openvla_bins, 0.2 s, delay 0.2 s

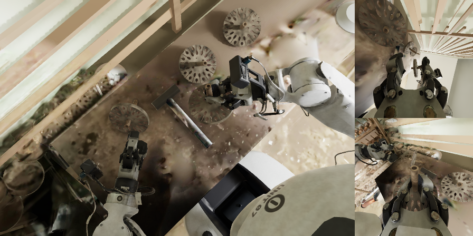R 81 -60 686, -95 11 29, 4 -89 45, 15. L -111 57 689, 11 -88 47, -1 -47 -88, 45. Camera 849, -5 -19 -98

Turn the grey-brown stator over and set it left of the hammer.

114 123 126 99 126 133 0 137 125 121 139 127 125 97
